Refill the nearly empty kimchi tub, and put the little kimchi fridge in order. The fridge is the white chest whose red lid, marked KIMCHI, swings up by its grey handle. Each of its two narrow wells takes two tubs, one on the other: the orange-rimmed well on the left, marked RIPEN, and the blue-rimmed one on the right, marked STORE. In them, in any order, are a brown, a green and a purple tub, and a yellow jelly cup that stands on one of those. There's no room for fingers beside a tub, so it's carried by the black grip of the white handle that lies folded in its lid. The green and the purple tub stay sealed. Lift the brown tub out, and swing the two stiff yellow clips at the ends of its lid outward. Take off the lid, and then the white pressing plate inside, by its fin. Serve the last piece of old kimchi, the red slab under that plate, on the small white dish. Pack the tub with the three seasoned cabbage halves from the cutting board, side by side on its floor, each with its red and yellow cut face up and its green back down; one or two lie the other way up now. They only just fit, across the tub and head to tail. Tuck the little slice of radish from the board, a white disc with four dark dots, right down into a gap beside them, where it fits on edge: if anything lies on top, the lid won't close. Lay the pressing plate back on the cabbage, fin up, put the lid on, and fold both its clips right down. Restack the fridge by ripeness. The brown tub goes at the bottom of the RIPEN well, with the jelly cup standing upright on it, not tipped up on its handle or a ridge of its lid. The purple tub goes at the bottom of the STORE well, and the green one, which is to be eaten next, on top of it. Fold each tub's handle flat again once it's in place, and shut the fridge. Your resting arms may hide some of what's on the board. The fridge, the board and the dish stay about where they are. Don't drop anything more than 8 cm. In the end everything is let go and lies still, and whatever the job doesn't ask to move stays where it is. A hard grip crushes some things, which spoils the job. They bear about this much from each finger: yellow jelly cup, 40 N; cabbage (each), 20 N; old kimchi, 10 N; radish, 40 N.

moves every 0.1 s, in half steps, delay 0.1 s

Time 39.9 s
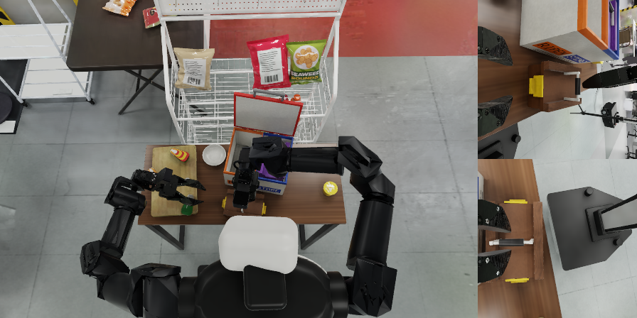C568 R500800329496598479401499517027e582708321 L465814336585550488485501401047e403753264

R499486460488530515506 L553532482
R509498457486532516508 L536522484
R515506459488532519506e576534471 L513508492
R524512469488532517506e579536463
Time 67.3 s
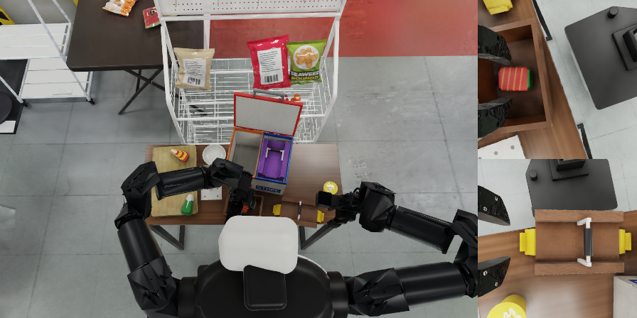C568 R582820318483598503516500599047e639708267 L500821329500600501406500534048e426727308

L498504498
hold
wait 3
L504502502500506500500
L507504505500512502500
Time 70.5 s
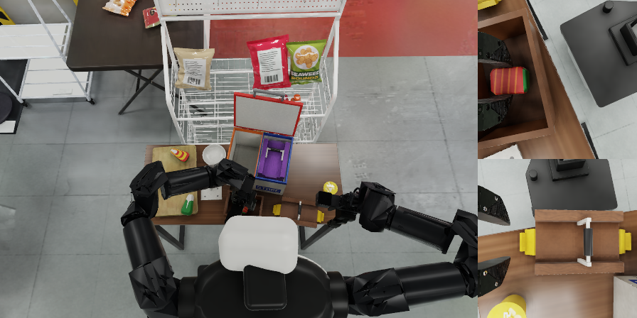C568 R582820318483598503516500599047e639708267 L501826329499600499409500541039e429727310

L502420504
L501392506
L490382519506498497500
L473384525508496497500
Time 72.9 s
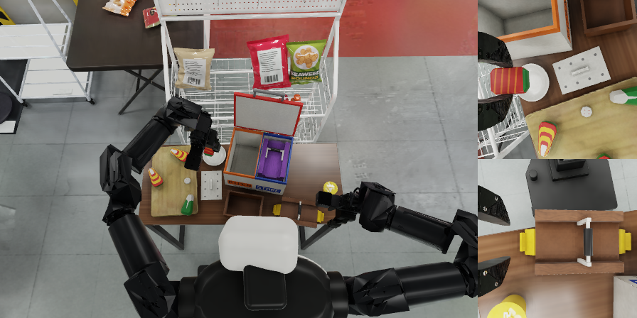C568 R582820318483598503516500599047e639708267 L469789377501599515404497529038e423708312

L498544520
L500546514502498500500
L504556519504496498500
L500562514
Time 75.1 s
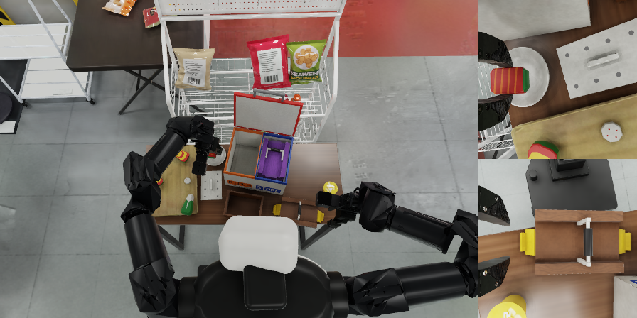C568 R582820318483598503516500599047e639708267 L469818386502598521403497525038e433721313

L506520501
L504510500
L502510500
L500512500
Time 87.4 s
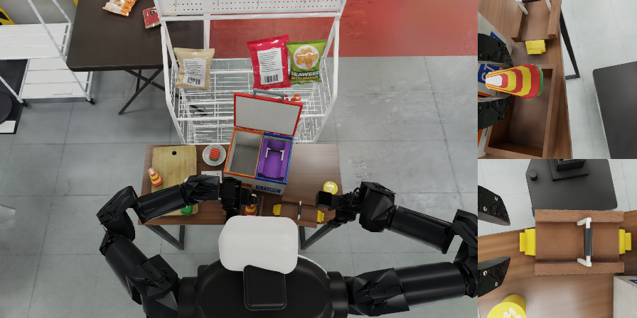C568 R582820318483598503516500599047e639708267 L510809329531594512406530515036e411739293

L504502498
hold
hold
L502512504498500498500
L501524508498498498500
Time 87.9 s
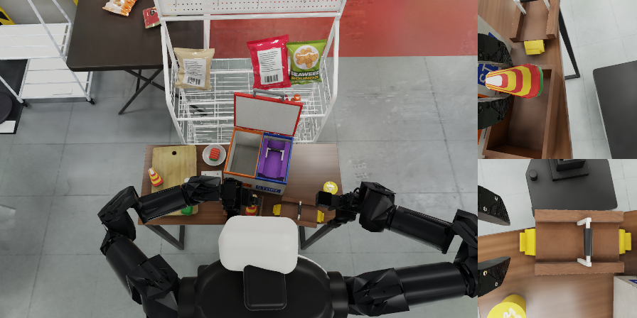C568 R582820318483598503516500599047e639708267 L511810329532594512406530516036e411739293

L497530506
L500530498
L500530498
L502528498
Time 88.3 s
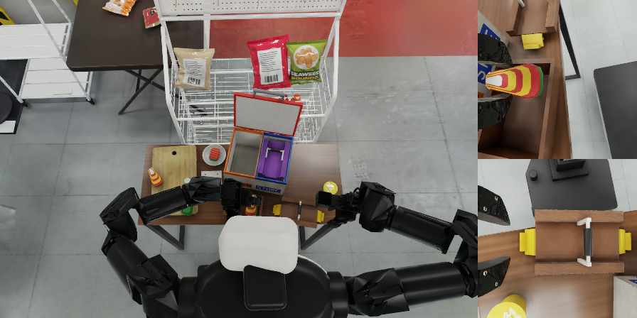C568 R582820318483598503516500599047e639708267 L510816330532594512406530515036e412740292

L502516498
L502514498
L502516500
L500518498
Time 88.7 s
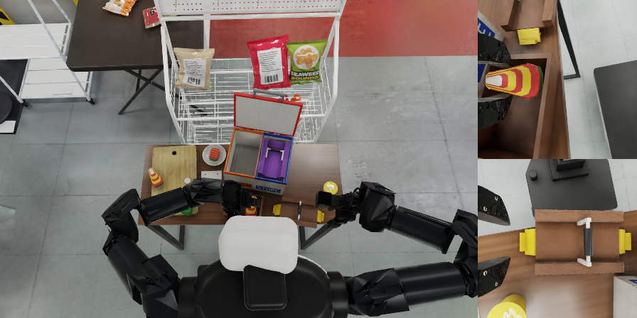C568 R582820318483598503516500599047e639708267 L511820330532594512406530515036e412742292

L500512498
L500512498
L502514498
L502514498
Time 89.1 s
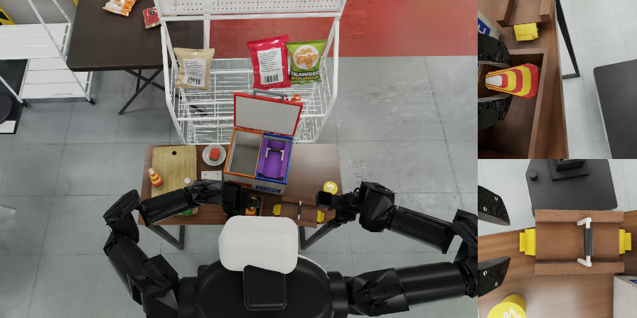C568 R582820318483598503516500599047e639708267 L510823330532594512406530515036e413742291

L502508500500500500514
L502502500500500500510
L502500500500500500507
hold
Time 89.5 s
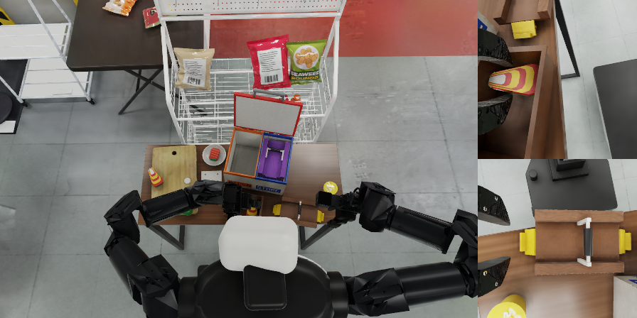C568 R582820318483598503516500599047e639708267 L510824330532594512406530515044e413743291

hold
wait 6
L500480500
L500462500
L500436504
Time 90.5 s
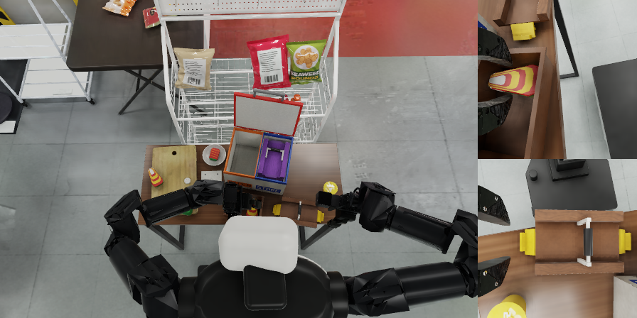C568 R582820318483598503516500599047e639708267 L511821329532594511406530515045e413742292

L495422505
L489440509500498500500
L480466512500496500500
L454486515498490502500
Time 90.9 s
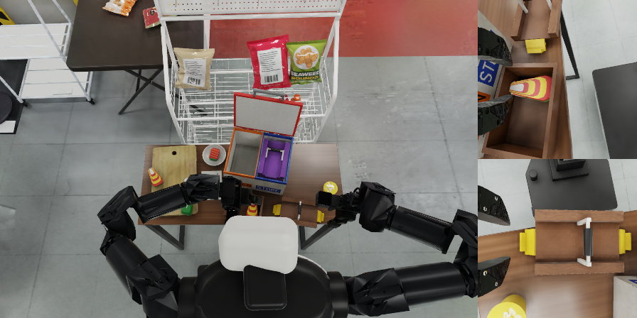C568 R582820318483598503516500599047e639708267 L510810330532594511406530514045e410738292

L435494520497486506500
L426500525497484506500
L456498515498492502500
L452498516498492504505
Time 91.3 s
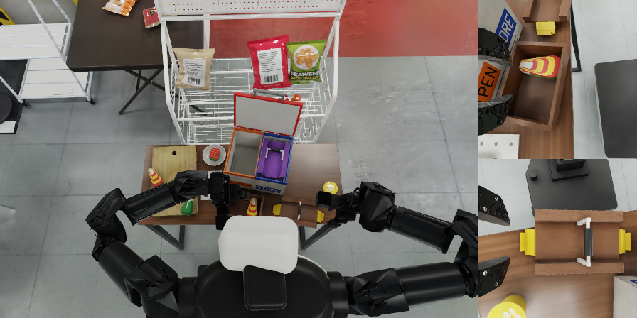C568 R582820318483598503516500599047e639708267 L498809333528595512404528505045e404735289

L439500519497488506505
L424500525497484506500
L452500516498490504500
L452498516498490504500
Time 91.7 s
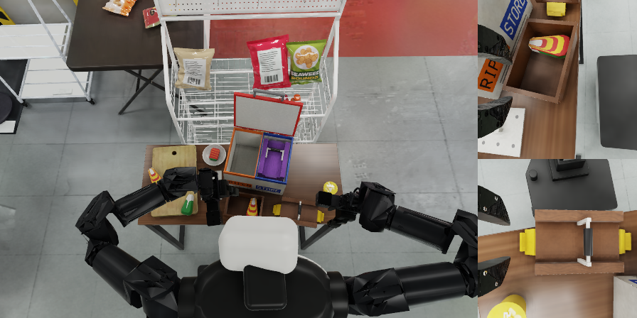C568 R582820318483598503516500599047e639708267 L487809337524596512403525497049e400732286

L440498517496488503500
L424500525495486505500
L454500517498492504500
L454498517498490504500
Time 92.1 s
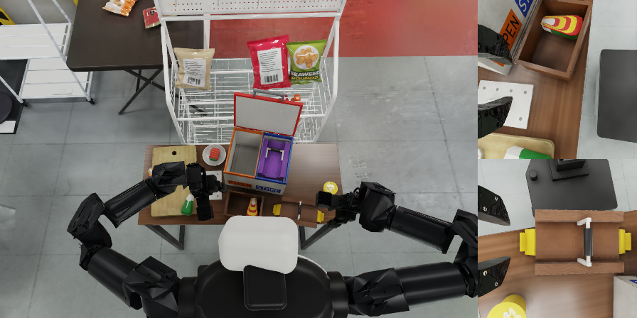C568 R582820318483598503516500599047e639708267 L476810340521597510403522489049e396729284

L439498519498488504500
L422500525497484506500e484492482
L452500514498490504500e491500489
L454500513496490503506
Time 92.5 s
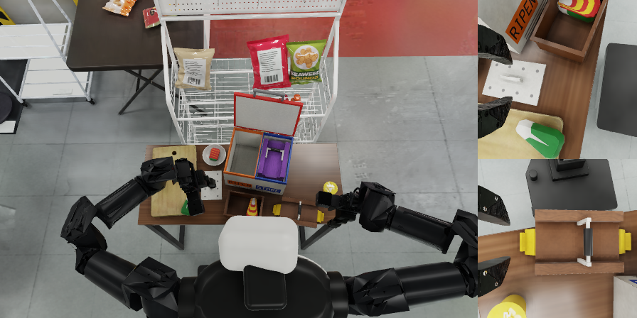C568 R582820318483598503516500599047e639708267 L464810344517598510404519481049e394727281

L442500515496488503506
L425498523497486506505
L452498514498492504500
L454498517498490504500
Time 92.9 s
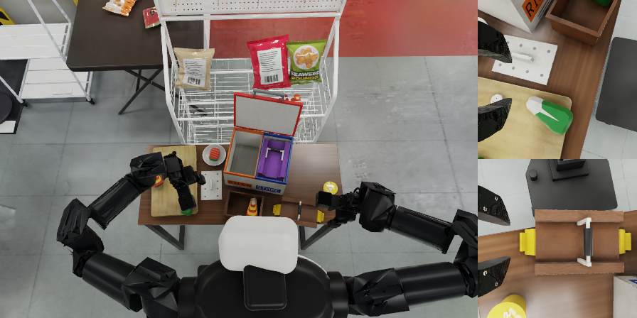C568 R582820318483598503516500599047e639708267 L453810346514599508405515473054e392726280

L439500519498488504500
L425498523497486506500
L452498514498490504500
L456498515498490504500
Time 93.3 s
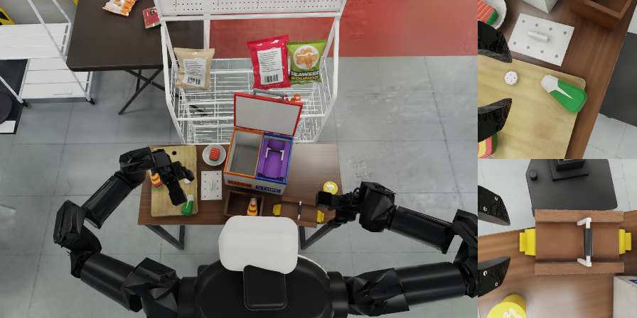C568 R582820318483598503516500599047e639708267 L442811350510599507407512465055e392724279

L440498517496488503500
L427498521495486505500
L454498515498492504500
L458498515498492504500
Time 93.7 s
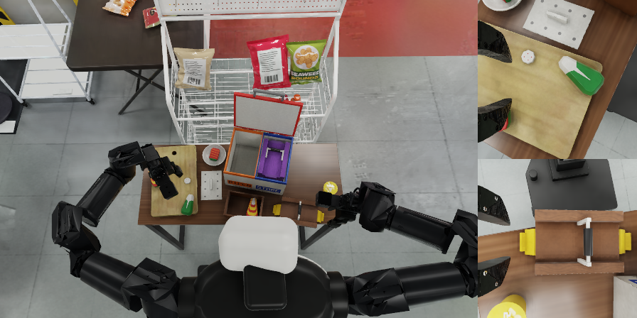C568 R582820318483598503516500599047e639708267 L430811353506600505410508457055e392723280

L443500519496488503500
L429500522495486505500
L456498513498492504500
L464500512500492502500
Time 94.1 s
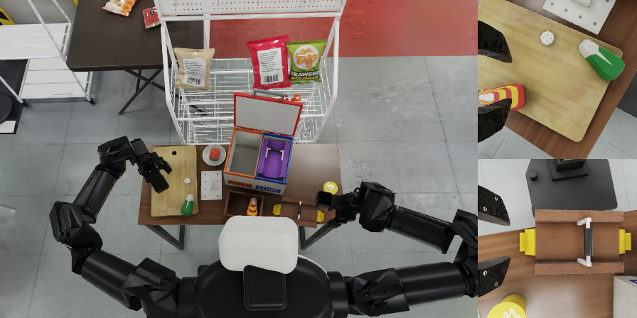C568 R582820318483598503516500599047e639708267 L419811356503600502413504450055e393723282

L460504513498492504500
L456504513498492504500e511508511
L468502512498494502500e509508509
L475502507498494502500
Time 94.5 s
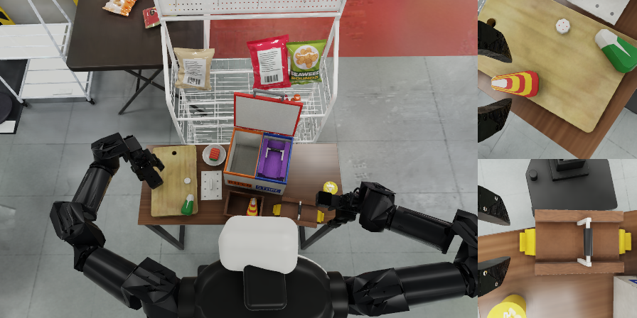C568 R582820318483598503516500599047e639708267 L411812359501600501416501445055e394723284

L485500504
L494506503
L496512502
L498514500
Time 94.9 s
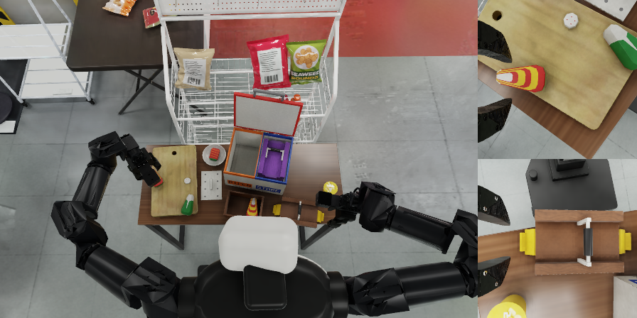C568 R582820318483598503516500599047e639708267 L408813360500600500417500444055e395724285

L496514500
L498516500
L498514500
L498508498
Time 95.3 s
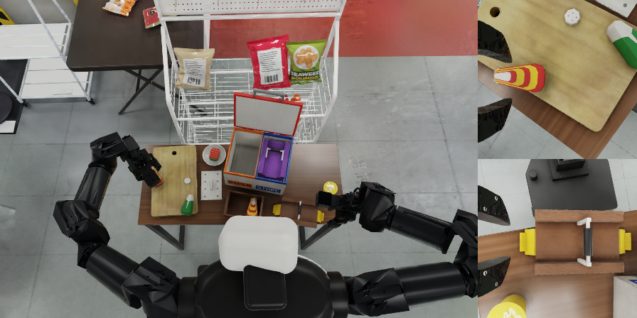C568 R582820318483598503516500599047e639708267 L408816360500600500417500444055e396724286

hold
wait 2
L503502506500504500496
L507504513500510500500
L508510513500508500500
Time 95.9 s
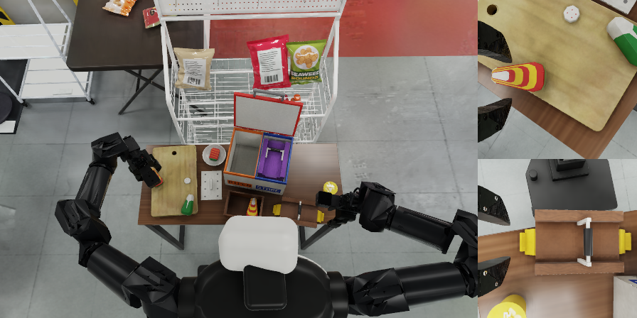C568 R582820318483598503516500599047e639708267 L408817360500600500416500446053e397725287

L503514506
L502516502
L502510500
L502510500
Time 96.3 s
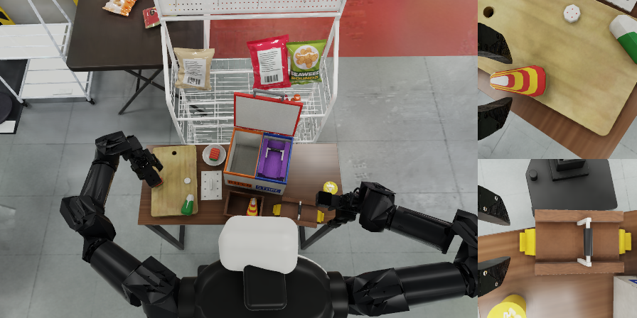C568 R582820318483598503516500599047e639708267 L409819362500600500415500448052e400726290

L500514500
L500516498
L500514498
L500506500500500500495
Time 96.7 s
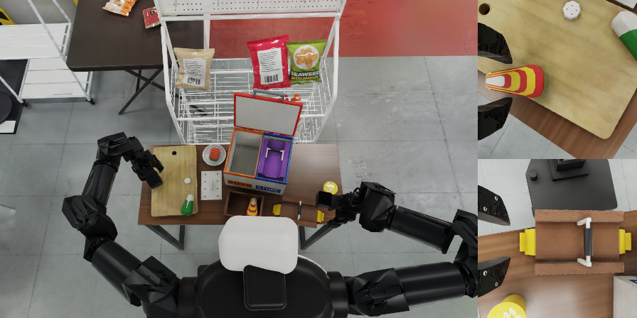C568 R582820318483598503516500599047e639708267 L409822362500600500415500448052e400726290

L500502500500500500495
L500500500500500500491
L500500500500500500491
L500500500500500500491
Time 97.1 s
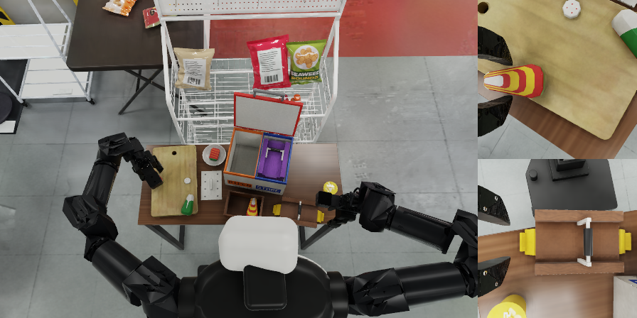C568 R582820318483598503516500599047e639708267 L409822362500600500415500448045e401727291

L500500500500500500491
L500500500500500500491
L500500500500500500491
L500500500500500500494
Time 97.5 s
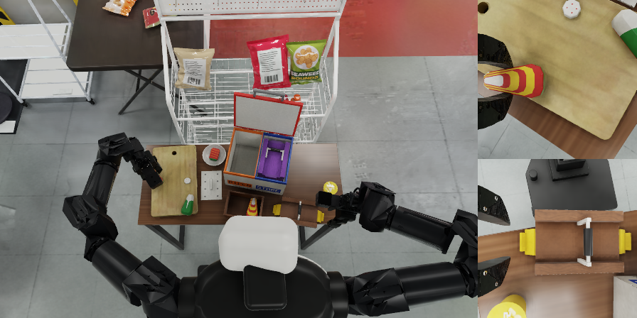C568 R582820318483598503516500599047e639708267 L409822362500600500415500448036e401727291

L500500500500500500495
L500500500500500500495
L500500500500500500506
hold
hold
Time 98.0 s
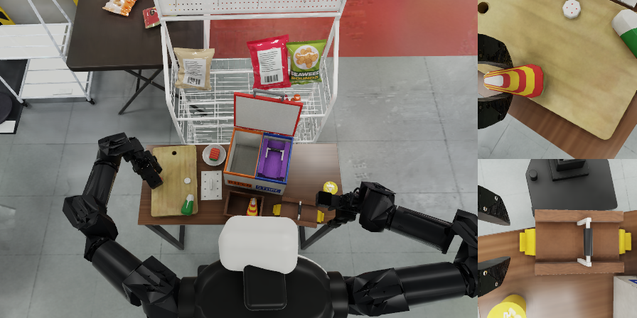C568 R582820318483598503516500599047e639708267 L409822362500600500415500448035e400726290

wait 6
L506466499500502500500
L513434495500504502500
L535442494502508504500
L556466487502514504500
L567482478500516504500
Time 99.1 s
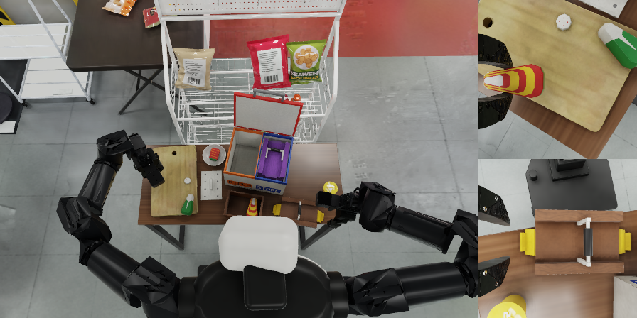C568 R582820318483598503516500599047e639708267 L414813360497600499412497452035e397724288

L563484477499514506500
L565486478499516506500
L565488478499516506500
L567492476499516506500
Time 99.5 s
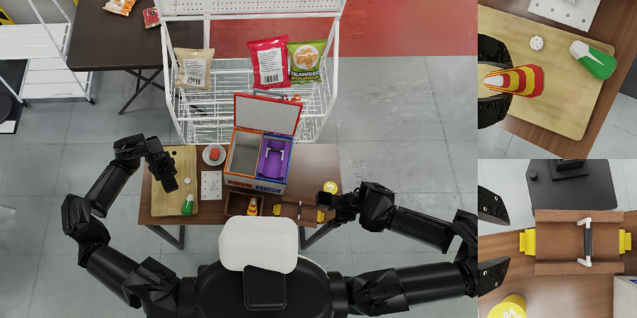C568 R582820318483598503516500599047e639708267 L427810355493600499408493462035e397725286

L571494476499516506500
L569494476499516508500
L569496476499518506500
L571498476497518506500
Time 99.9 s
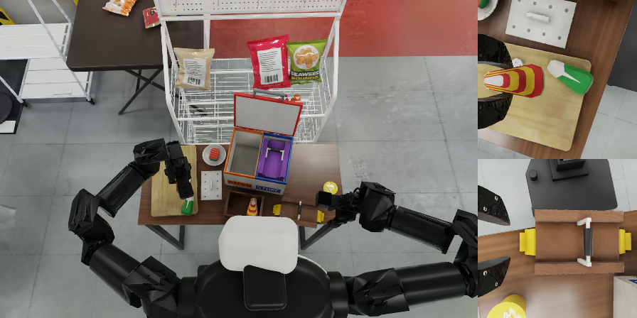C568 R582820318483598503516500599047e639708267 L441809350487599500405488473035e399727288

L567500476497516508500
L571500478499516506500
L571500478499516506500
L569500476499516506500
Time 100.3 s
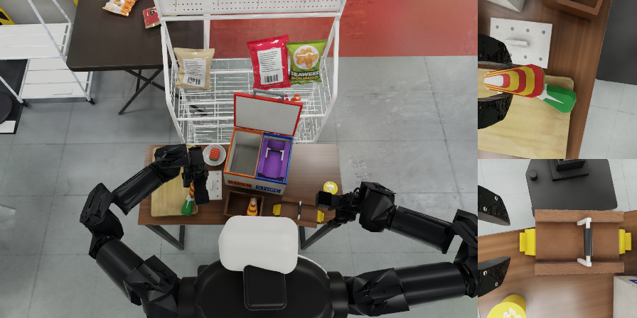C568 R582820318483598503516500599047e639708267 L454809346482598500403482484035e405730293

L569500476499516506500e532492534
L569500476499516506500e536484539
L567496480499518508500
L567498478499518508500
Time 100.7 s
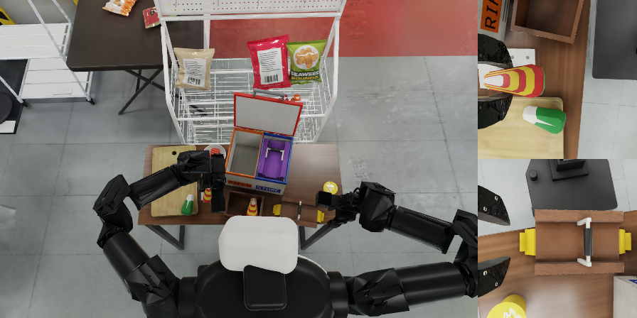C568 R582820318483598503516500599047e639708267 L468809341477597501403477495035e412730299

L569500476499516506500
L563500479499514506500e546482536
L542500487500510504500e530468532
L529496493502510504500
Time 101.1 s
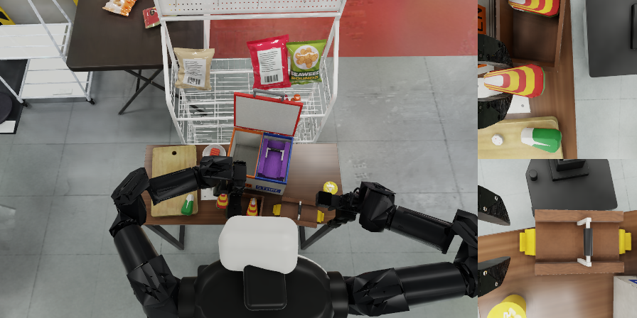C568 R582820318483598503516500599047e639708267 L481810336473596503404473506035e421730305

L529498493500508504500
L531500490500508502500e529476524
L523500493500506502500e523464523
L514496498502504504500
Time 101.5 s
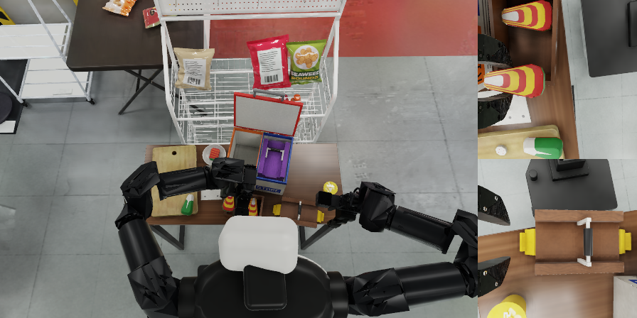C568 R582820318483598503516500599047e639708267 L487810334472596504405472511035e427727309

L514498498500504502500
L515500496e518474514
L514498498500502502500e520466519
L510496501502504504500
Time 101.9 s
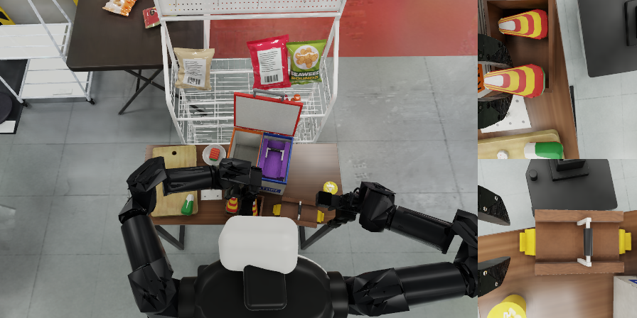C568 R582820318483598503516500599047e639708267 L490810333471596504405471514035e430723312

L510498499
L506500499
Le505484507
Le503484504
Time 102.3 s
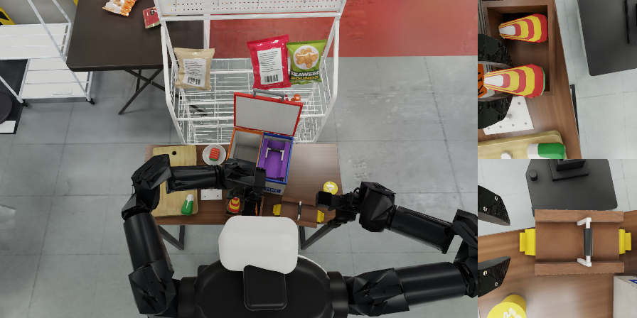C568 R582820318483598503516500599047e639708267 L492810332470595505406470515035e433721313

L498496504
hold
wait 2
L504512500
L506524501502498500500
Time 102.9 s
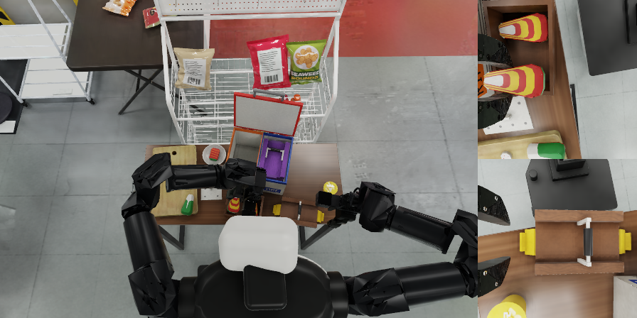C568 R582820318483598503516500599047e639708267 L492810333470595505406469515035e433719314

L504534498
L502536498e514500504
L500522500e511490505
L498516502
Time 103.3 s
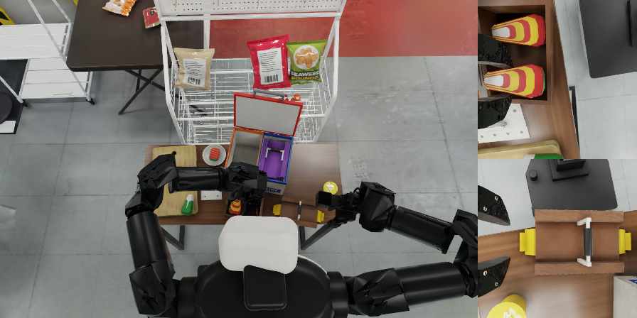C568 R582820318483598503516500599047e639708267 L493816332470595505406469514035e436721314

L500520502
L498522500
L498514500
L500512500
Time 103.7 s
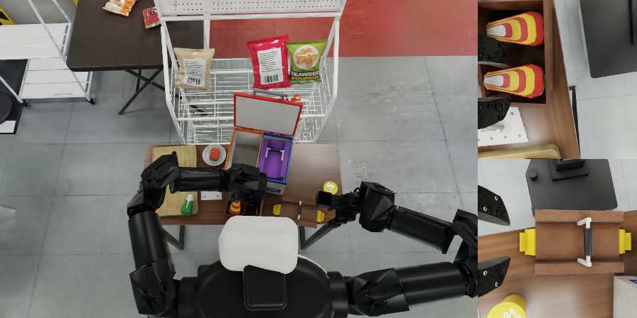C568 R582820318483598503516500599047e639708267 L493820332470595505406469514035e437721314

L500514500
L500516500
L500516500
L500514500
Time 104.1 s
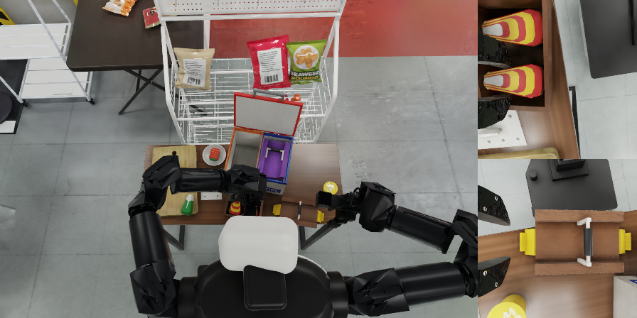C568 R582820318483598503516500599047e639708267 L493822333470595505406469514035e437722314

L500508500500500500514
L500504500500500500510
L500502500500502500507
hold
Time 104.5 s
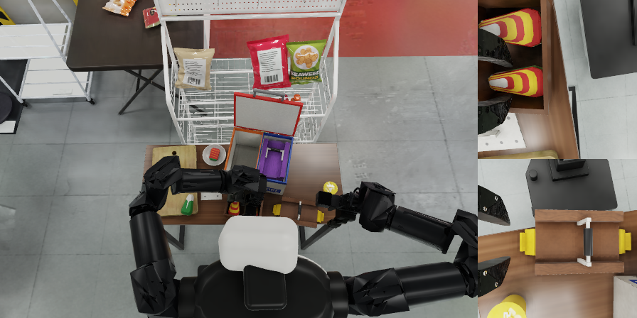C568 R582820318483598503516500599047e639708267 L493823332470595505406469514044e438723314

hold
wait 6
L500482500
L500464500
L502468502
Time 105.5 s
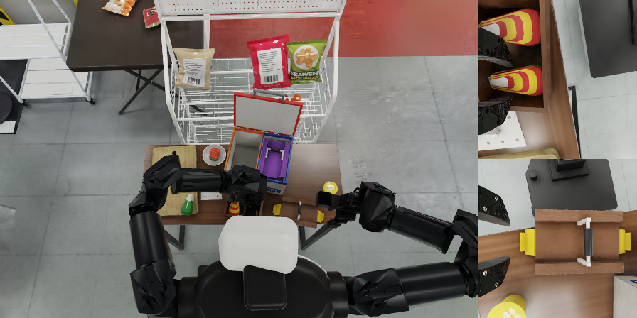C568 R582820318483598503516500599047e639708267 L493821332469595505406469515044e437722314

L502480502500498496500
L517492496496500483495
L533498496494502469495
L535500494494502465491
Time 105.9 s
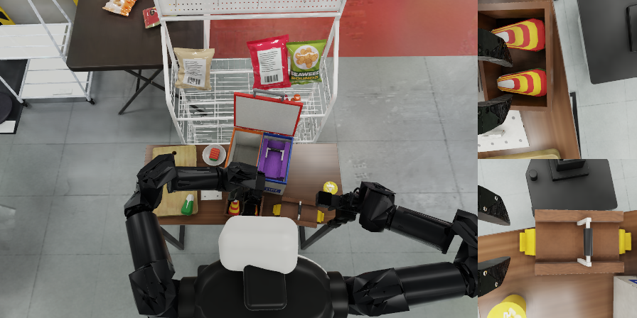C568 R582820318483598503516500599047e639708267 L496818332478597504404478516043e434720314

L531500494494502467491
L521506494495502477491
L512510497498500486491
L506516497499500494491
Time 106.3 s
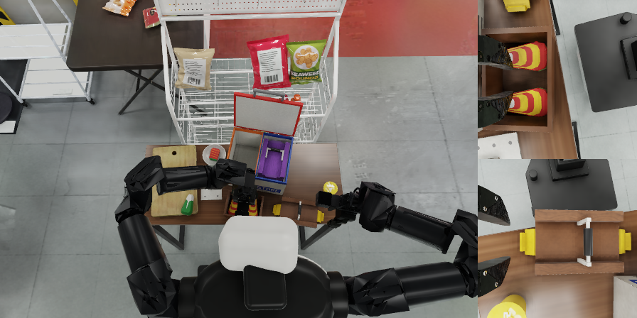C568 R582820318483598503516500599047e639708267 L502819331498600501402498518032e428721311

L500518498498500500491
L500518498498500500491
L500514498500500500491
L498512498500500500491
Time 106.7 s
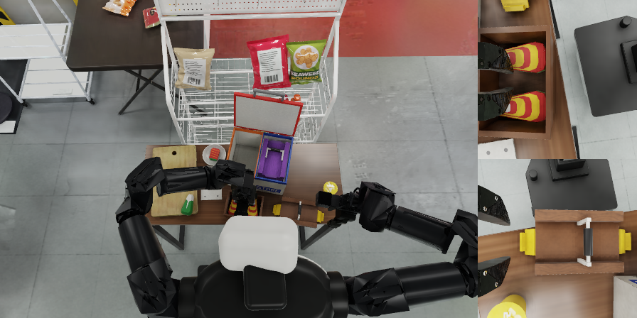C568 R582820318483598503516500599047e639708267 L502822331500600500402500518022e428722311

L500514498500500500491
L500516498500500500492
L502512496500500500493
L500506498500500500526
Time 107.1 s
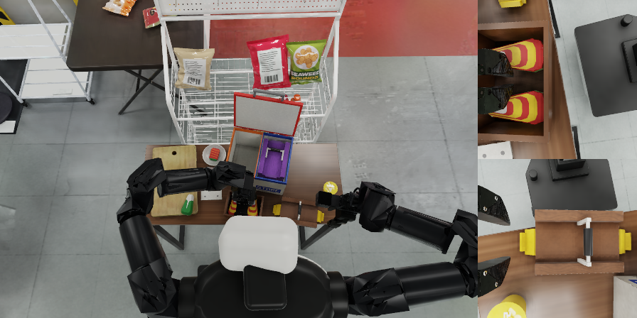C568 R582820318483598503516500599047e639708267 L502825331500600501402500518012e428723311

L500502500500500500528
L500502500498498500522
L500502498498500500510
hold
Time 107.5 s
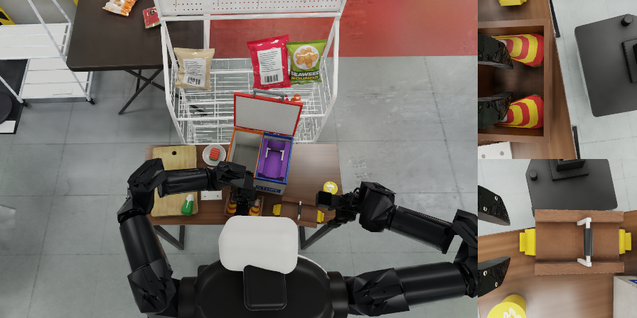C568 R582820318483598503516500599047e639708267 L502825331500600500402500518036e428724311

hold
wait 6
L500478498500500500495
L500456498500500500495
L499436508502498498491
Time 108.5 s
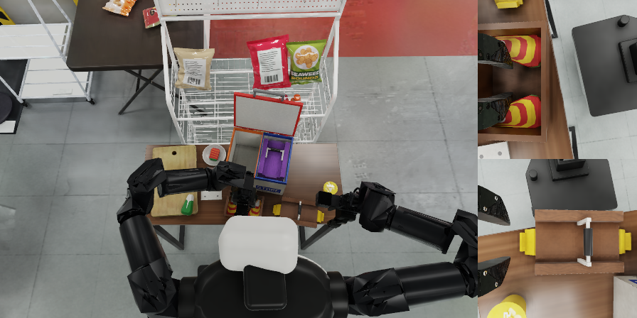C568 R582820318483598503516500599047e639708267 L502823330500600499402500519036e428723311

L496426514504498498493
L484444512
L473464511
L445484507502500502512
